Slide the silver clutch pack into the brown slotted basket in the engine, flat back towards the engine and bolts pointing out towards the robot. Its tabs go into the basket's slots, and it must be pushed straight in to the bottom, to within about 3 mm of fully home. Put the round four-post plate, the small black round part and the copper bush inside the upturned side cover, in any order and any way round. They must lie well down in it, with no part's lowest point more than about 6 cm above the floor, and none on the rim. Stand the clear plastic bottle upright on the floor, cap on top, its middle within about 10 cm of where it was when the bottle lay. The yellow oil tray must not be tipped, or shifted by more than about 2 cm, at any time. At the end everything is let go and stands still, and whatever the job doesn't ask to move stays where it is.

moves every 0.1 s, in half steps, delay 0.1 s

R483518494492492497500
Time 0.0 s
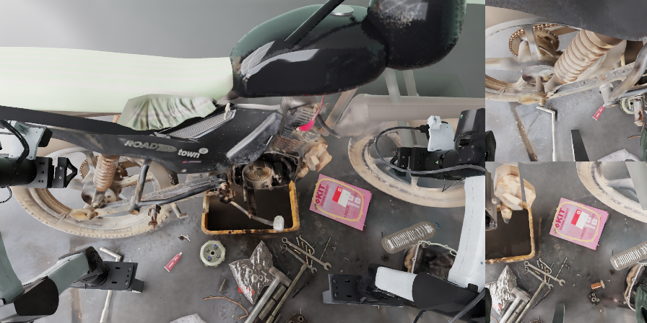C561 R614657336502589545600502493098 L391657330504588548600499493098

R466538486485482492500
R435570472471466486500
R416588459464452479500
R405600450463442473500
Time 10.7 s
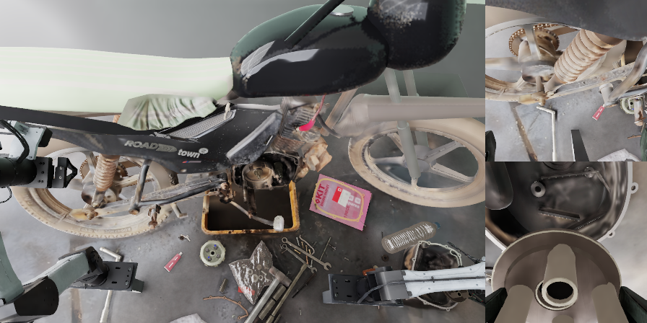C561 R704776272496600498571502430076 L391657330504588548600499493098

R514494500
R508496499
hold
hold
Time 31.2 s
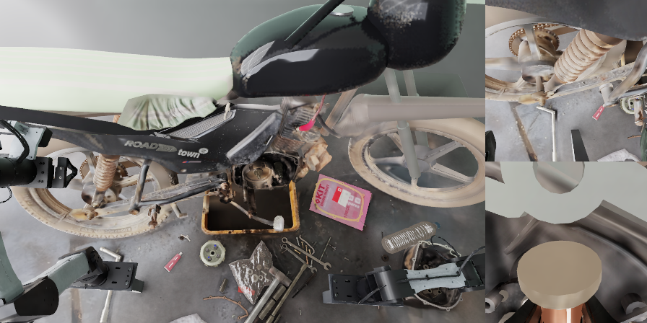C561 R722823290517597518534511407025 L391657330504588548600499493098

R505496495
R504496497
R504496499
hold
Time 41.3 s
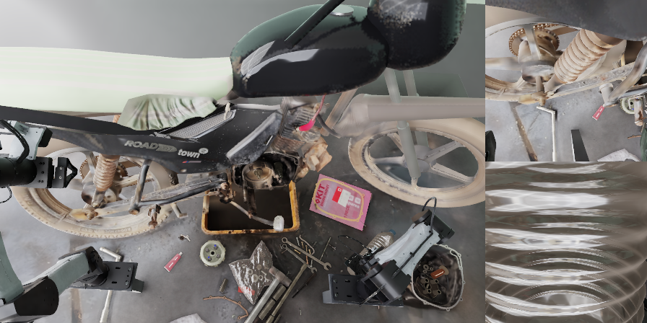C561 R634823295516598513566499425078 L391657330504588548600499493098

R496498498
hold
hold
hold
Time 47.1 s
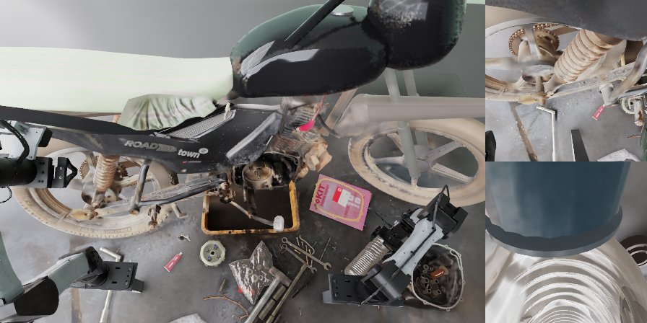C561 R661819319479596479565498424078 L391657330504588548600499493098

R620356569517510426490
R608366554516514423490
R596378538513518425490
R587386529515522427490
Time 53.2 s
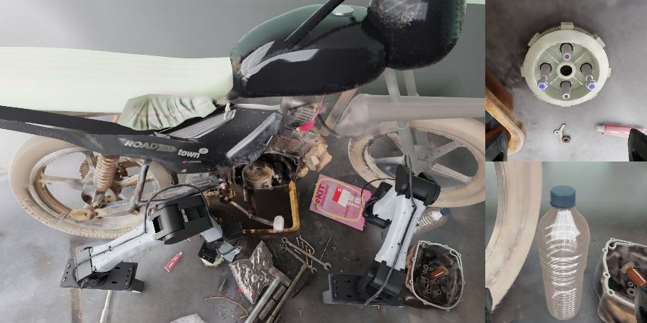C561 R675765339596529498499498400098 L478797313490600503456498410082

L502508500
L498508500
L498506498
L498504500
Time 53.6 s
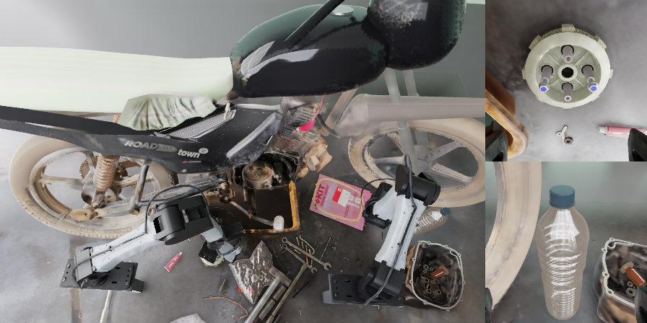C561 R675765339596529498499497400098 L479798313491600503455498411082

hold
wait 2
L502522500503500504500
L504542499505500509500
L496572498505500511500
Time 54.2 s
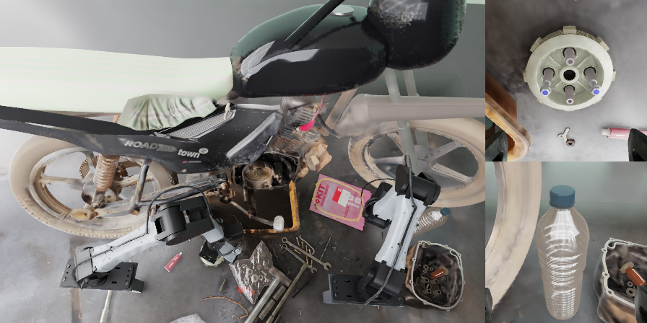C561 R675765339596529498499497400098 L480800313490599504454499411082

L484590498504500513500
L478584501503498510500
L477568503503496506500
L487548504
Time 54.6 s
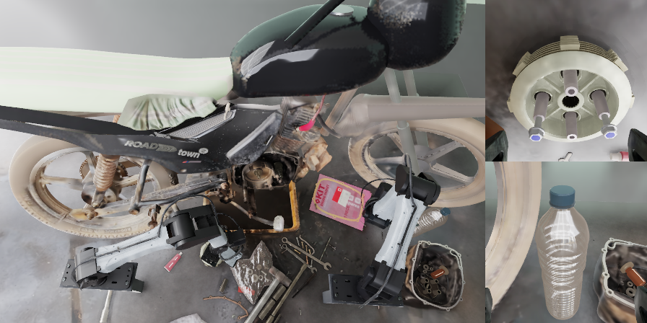C561 R675765339596529498499497400098 L478815313485599506452498412082

L495538507
L499522508
L497508506
hold
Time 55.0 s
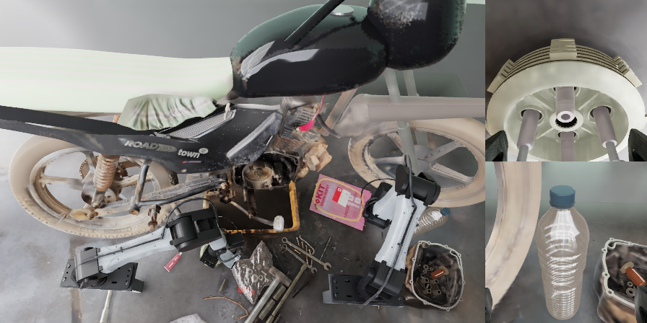C561 R675765339596529498499497400098 L477821313484599507452498412082

L500498504
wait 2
L500500502500496500460
L500498502500498500460
L500498502500498500460
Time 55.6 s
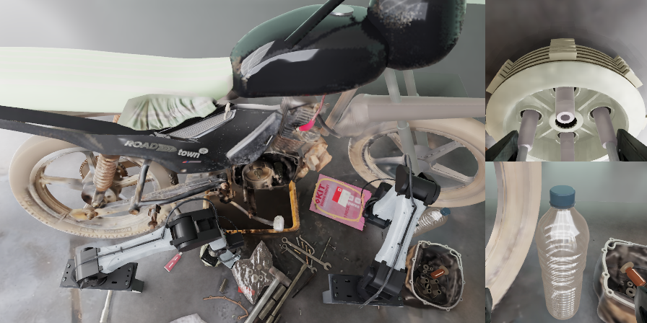C561 R675765339596529498499497400098 L477821313484599507452499412065

L500500500500498500460
L502498500500498500460
L500478500
L498458498
L492422483
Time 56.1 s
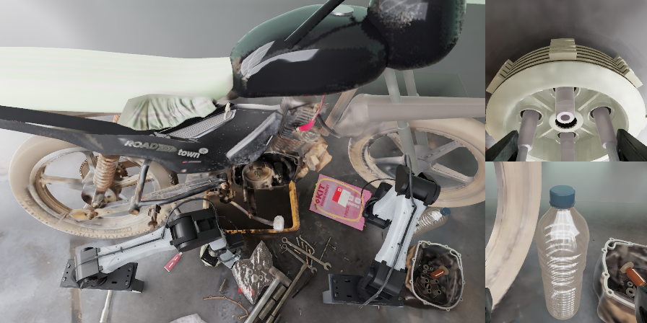C561 R675765339596529498499497400098 L476821313484599507452499412065

L494388471500496498490
L520382438505486491490
L546392407510476483490
L539416380512466481490
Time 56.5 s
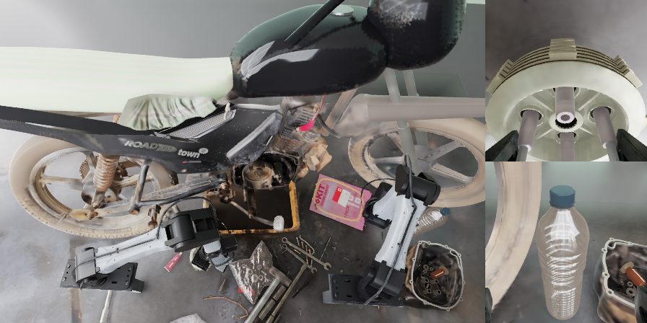C561 R675765339596529498499497400098 L468810305479598506456496410065

L518434371512456483490
L496442385512448485490
L491440398514442486490
L507424426519436478490
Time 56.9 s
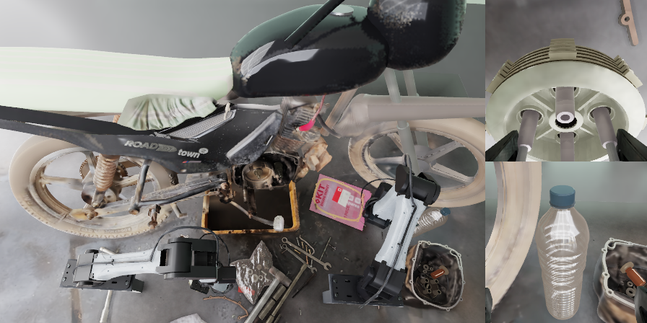C561 R675765339596529498499497400098 L467803284483598510470505405065

L525410445522432469490
L552390484527428459490
L568378519534426456490
L580368554536426452490
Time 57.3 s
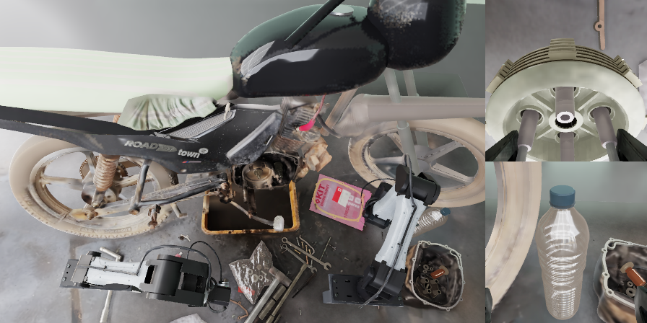C561 R675765339596529498499497400098 L467793275489598516501516401065

L581362579540428453490
L575358596540430453490
L569358605542432453490
L570358603542434453490
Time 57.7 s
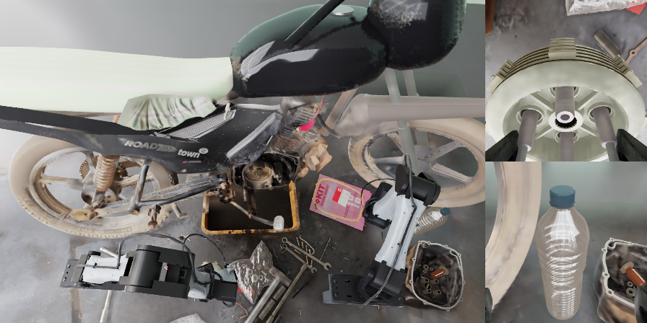C561 R675765339596529498499497400098 L479776284501596529540526412065

L570356601542434451490
L583350597543434445490
L595340597546434439490
L599330597548436436490
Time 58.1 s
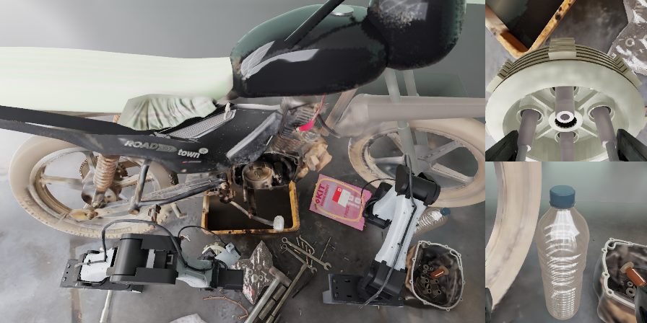C561 R675765339596529498499497400098 L485762296503589545570530435065

L596322601551436434490
L590320604551438432490
L586316605553438430490
L584318605553438430490
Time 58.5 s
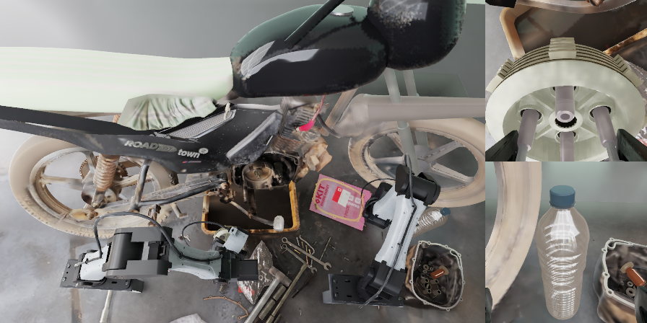C561 R675765339596529498499497400098 L497746307507579560591519464065

L582322605555438430490
L583344609553438428490
L575372610553436432490
L563414611550436440490
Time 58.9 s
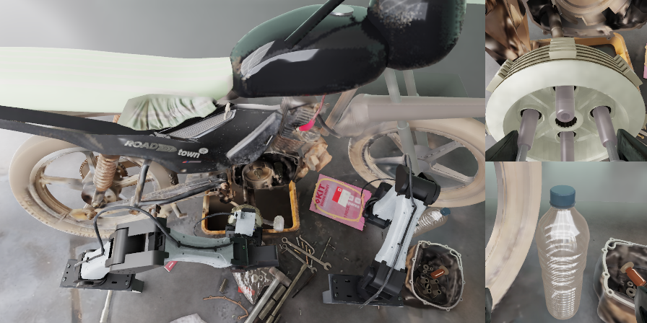C561 R675765339596529498499497400098 L511728319509566575600492495065

L557434608548438441490
L551444595543448447490
L544442582542458453490
L536440563536470466490
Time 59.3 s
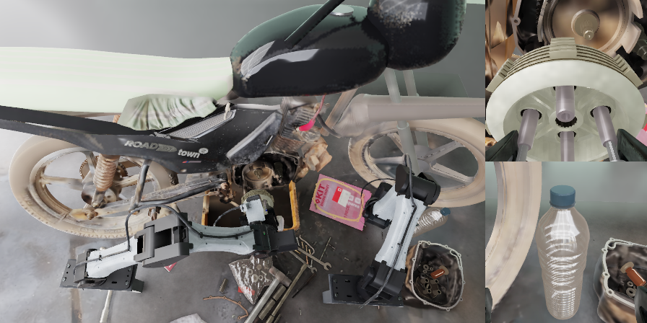C561 R675765339596529498499497400098 L521729333501556583593468521065

L532442548533480476490
L520436535530486486490
L508432529529490492490
L503426527527492493490
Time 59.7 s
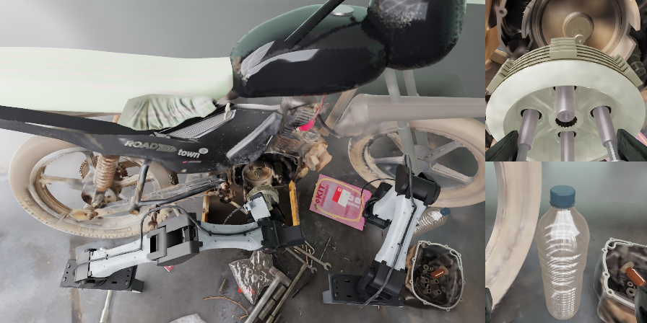C561 R675765339596529498499497400098 L526732337499553585587458527065

L501428524527494495490
L501428524527494497490
L499428524527494497490
L501430524525494497490
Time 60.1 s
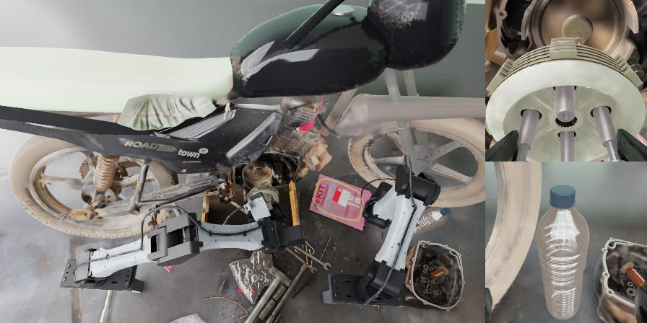C561 R675765339596529498499497400098 L526731337499552586586458527065

L498440520521494497490
L498450516516496498490
L497462510512496500490
L499468506508498499490
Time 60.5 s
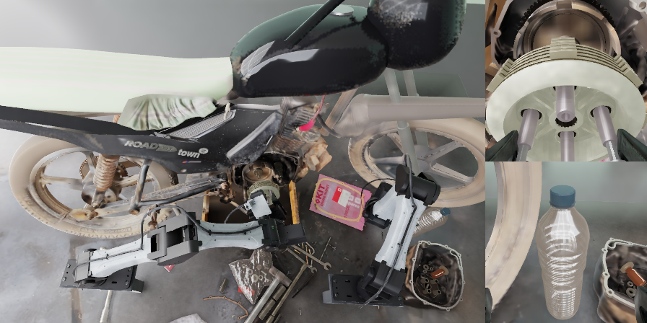C561 R675765339596529498499497400098 L526727339498546589585455526065

L502472502506500499490
L500482500
L500488498
L502488498
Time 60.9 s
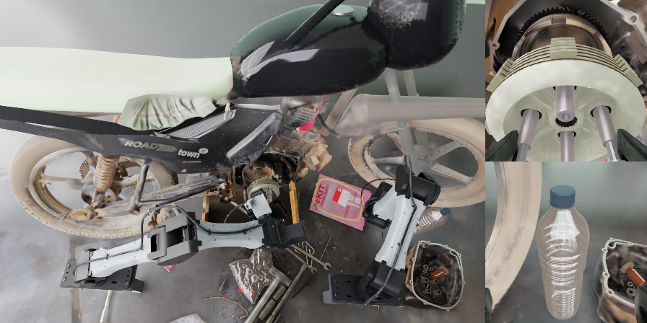C561 R675765339596529498499497400098 L526725340497543590586455525065

L502490498
L500492498
L500496498
hold
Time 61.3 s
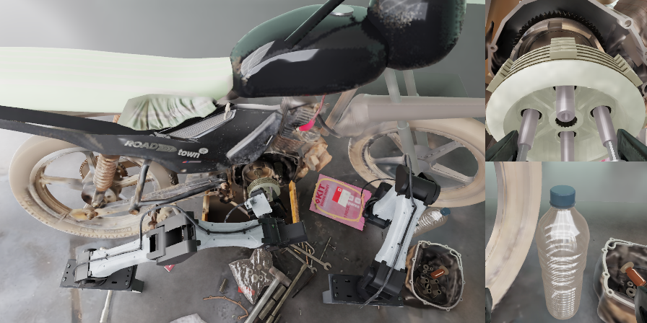C561 R675765339596529498499497400098 L526723340497542590585454524065

L498508498
L498512498
L498512498
L498510498
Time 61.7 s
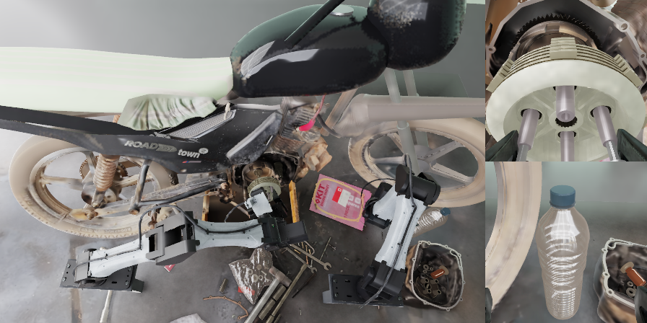C561 R675765339596529498499497400098 L526722340498542591585453524065

L498510498
L498510498
L498510498
L498508498
L500506498
L500506498
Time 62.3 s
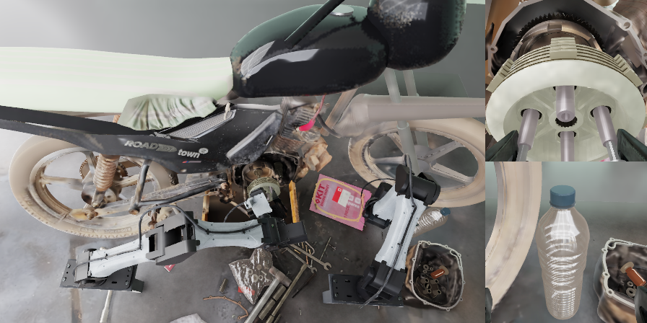C561 R675765339596529498499497400098 L526722340497543590585454524065

L500504500
L494512513496506498490
L491522527493512493490
L481526540488510502490
L479516552485504508490
L489504553488500502490
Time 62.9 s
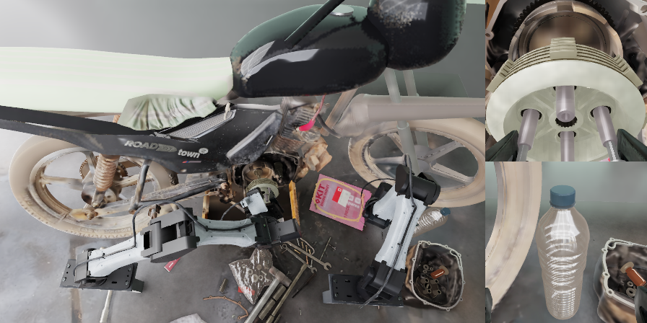C561 R675765339596529498499497400098 L524729343502546589585452523065

L498500544490500499490
L504498531494502497490
L509498523495502495490
L510496515
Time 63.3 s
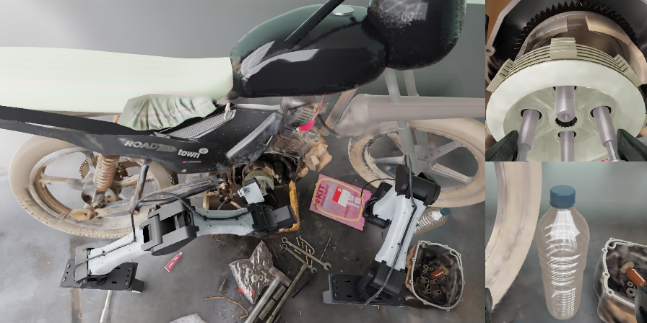C561 R675765339596529498499497400098 L522730350500549587585455526065

L509496511
L509494509
L509494507
L509492507
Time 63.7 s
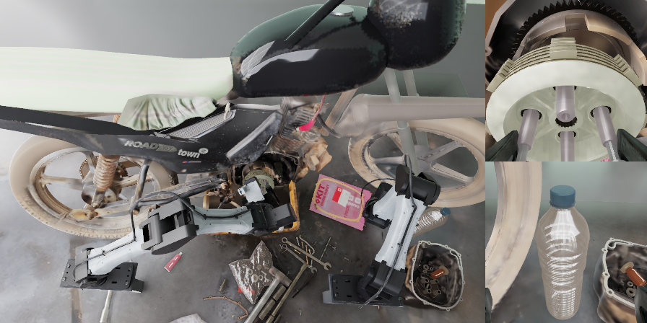C561 R675765339596529498499497400098 L522731350501550586586455526065

L509492509
L509492507
L507492507
L507492505
L504498500
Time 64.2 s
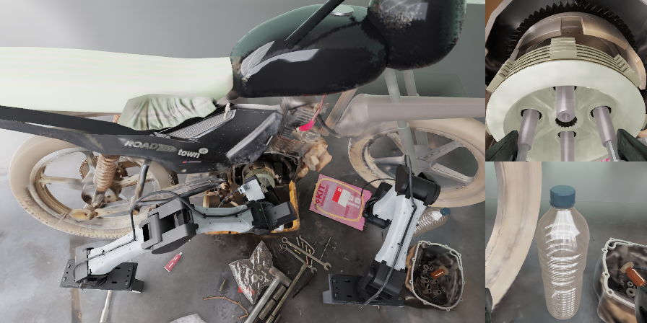C561 R675765339596529498499497400098 L523730351501551586585454526065

hold
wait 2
L502496502
L501492506
L501486508
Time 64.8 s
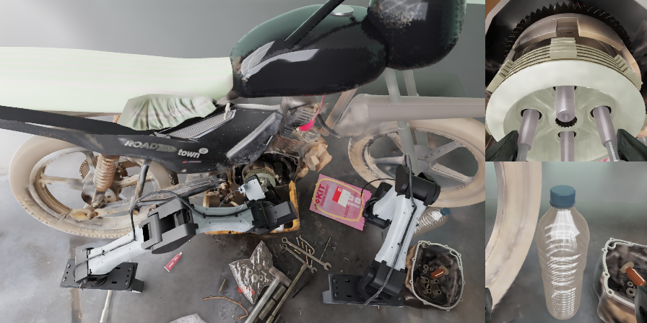C561 R675765339596529498499497400098 L523729352502551586585453526065

L497484508
L495488505
L496488501
L498490500
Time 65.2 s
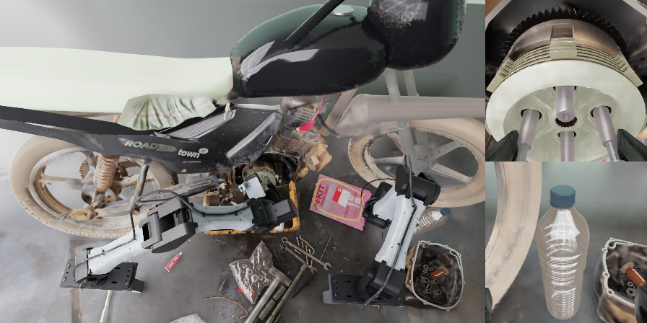C561 R675765339596529498499497400098 L523729353502551586585453526065

L498488500
L498488500
L498488500
L498488500
L500488500
L500488500
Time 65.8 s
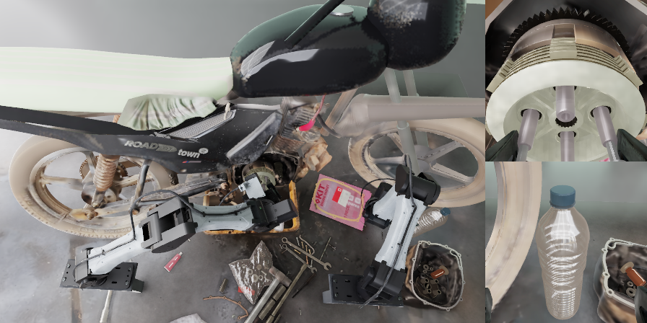C561 R675765339596529498499497400098 L523729353501551586585454526065

L500488500
L502488500
L500492502
hold
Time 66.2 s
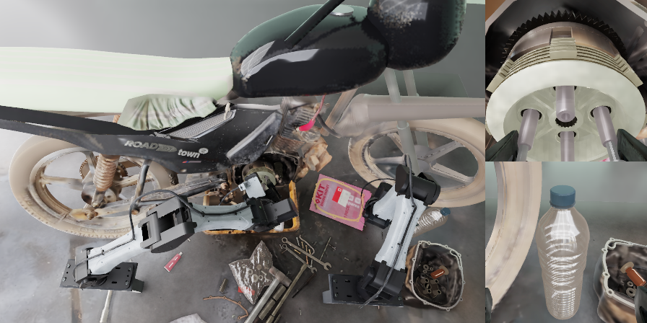C561 R675765339596529498499497400098 L523728353502551586585454526065

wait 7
L495500505
L493502511
L492506515
L490510517500496502490
L490514519
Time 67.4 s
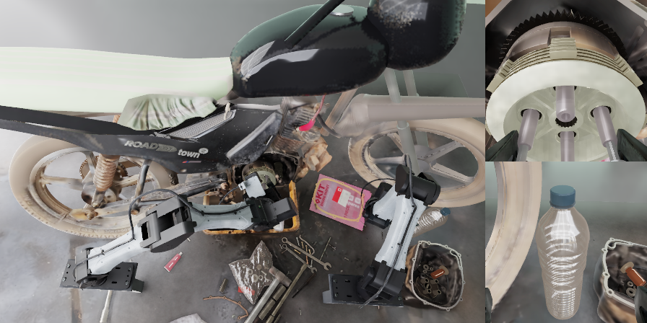C561 R675765339596529498499497400098 L523728353502552586585454526065

L491516523
L493520525504496502490
L492524529508494503490
L490528531511494505490
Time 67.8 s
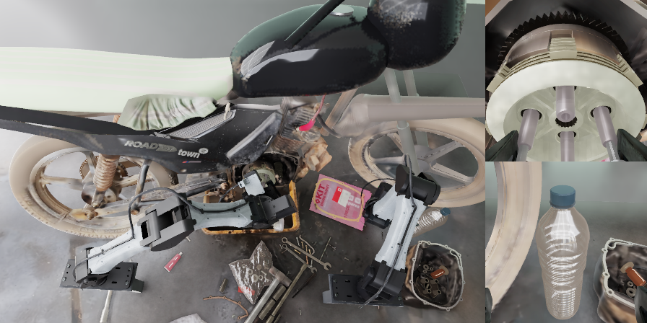C561 R675765339596529498499497400098 L523729355503553585585454526065

L488530535515492506490
L487532539517490506490
L485534540517488506490
L485532536513490506490
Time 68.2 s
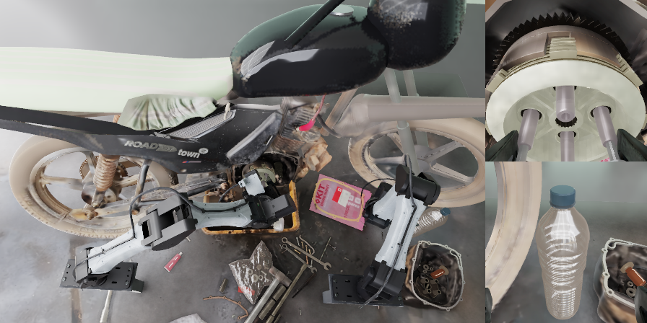C561 R675765339596529498499497400098 L523730356502550586585454525065

L486528531511490505490
L489526525509492505490
L489526525510492503490
L489526523510492503490
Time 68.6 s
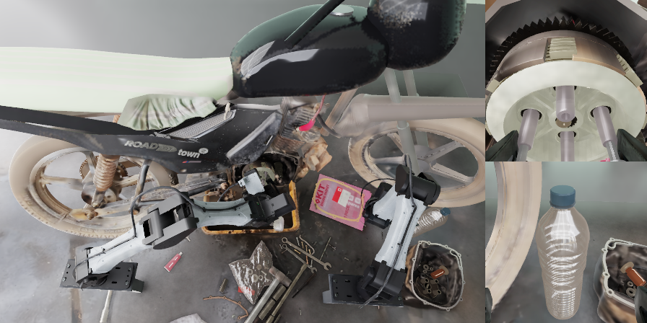C561 R675765339596529498499497400098 L523730358502549587585454524065

L487526523510490503490
L487526521510490503490
L489526521510490503490
L490522517506492503490
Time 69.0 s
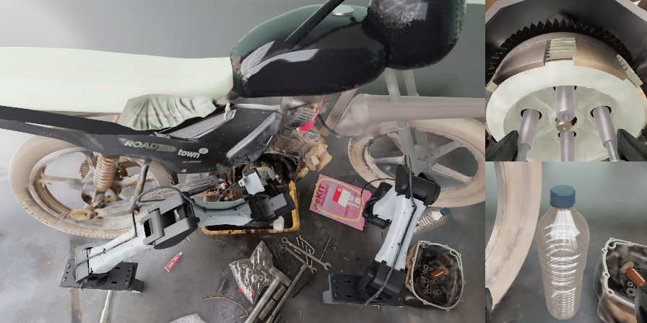C561 R675765339596529498499497400098 L523731359501547588585453524065

L491520511503496504490
L491518509
L491518509
L491518507
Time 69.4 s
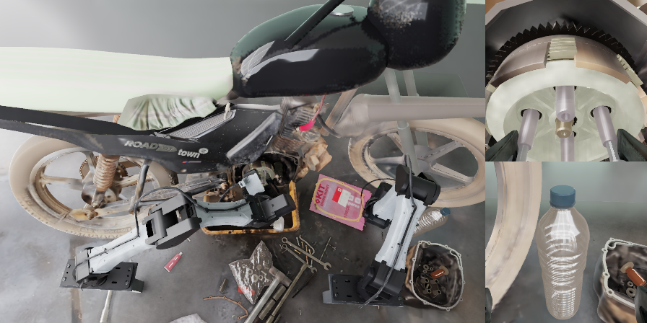C561 R675765339596529498499497400098 L523731360499544590585452524065

L491518507
L491516507
L491516507
L491516507
L491516507
L491516507
L491516507
L491516507
L491516507
L491516507496498503534
L491516507496498503534
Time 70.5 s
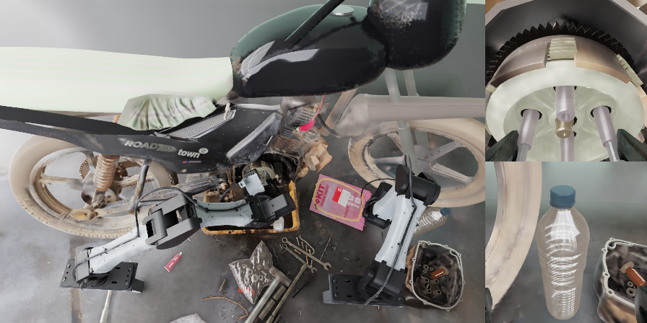C561 R675765339596529498499497400098 L523731360499543590584452524068

L493520505496500501526
L497540496490504503500
L495548491485506506500
L495550491485506506500
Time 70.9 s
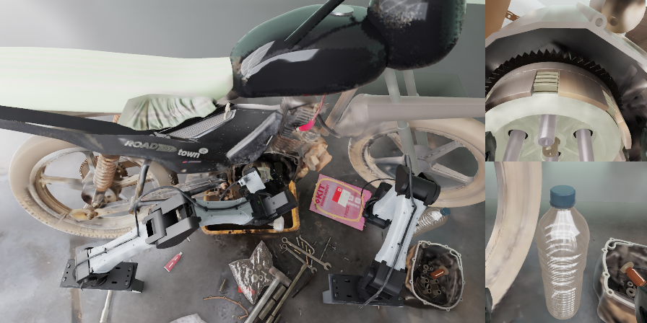C561 R675765339596529498499497400098 L523727362497539592583449524098

L495550491485506506500
L497544475485508506500
L499538460487508506500
L504524438489510505500
L508510420491512505500
L516480401496516501500
